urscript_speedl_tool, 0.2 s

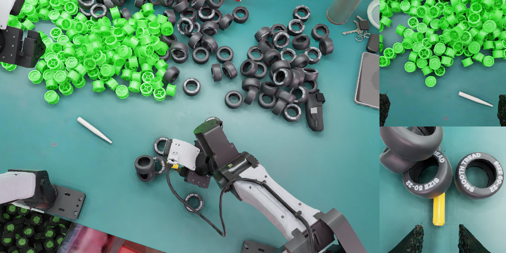R -21 896 171, -59 80 14, 25 1 97, 33. L -343 637 368, 12 89 45, 96 0 -27, 94. Camera 936, 0 96 29, 100 0 0

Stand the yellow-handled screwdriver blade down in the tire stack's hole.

speedl(in_tool([0.003, 0.000, 0.002, 0.02, 0.01, 0.01]), a=5) # right
rq_move(168) # right
speedl(in_tool([0.000, 0.000, 0.000, 0.00, 0.00, 0.00]), a=5) # left
rq_move(0) # left
